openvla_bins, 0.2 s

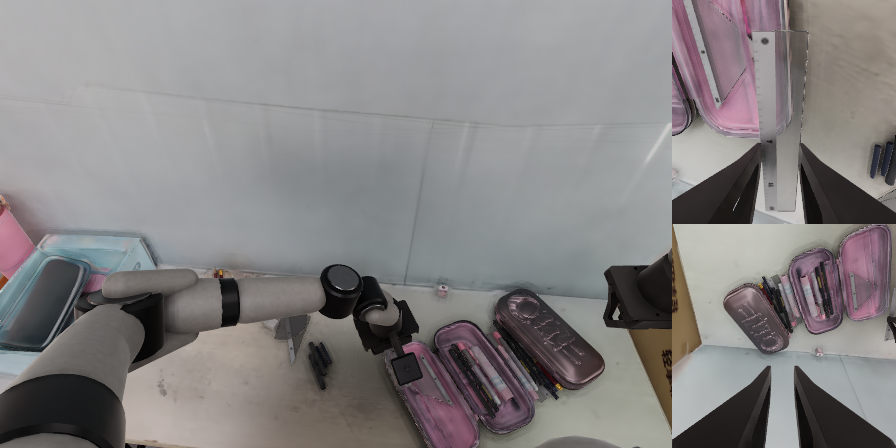R 374 126 534, 0 56 83, -100 1 0, 17. L 99 236 775, 13 67 73, -95 30 -11, 28. Camera 792, -2 -71 -70

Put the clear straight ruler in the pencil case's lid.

128 128 128 128 128 128 49 139 132 122 128 123 128 64
